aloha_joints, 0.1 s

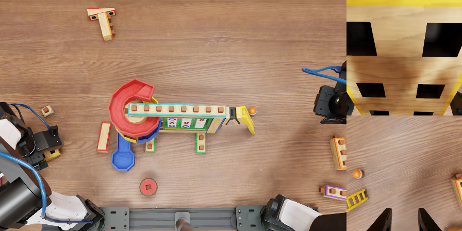R joints -21 78 74 -69 -1 -3, 270 -355 220, 28 -9 -96, -32 -95 0, 25. L joints 40 99 48 -36 -15 100, 181 456 21, -13 22 -97, -87 -50 0, 87. Camera 26 42 910, 31 -2 -95, -1 -100 2
[0.694, 1.721, 0.833, -0.637, -0.260, 1.748, 0.93, -0.373, 1.366, 1.287, -1.203, -0.024, -0.050, 0.27]

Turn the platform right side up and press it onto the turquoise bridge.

[0.694, 1.721, 0.833, -0.637, -0.260, 1.748, 0.90, -0.373, 1.366, 1.287, -1.203, -0.024, -0.050, 0.27]
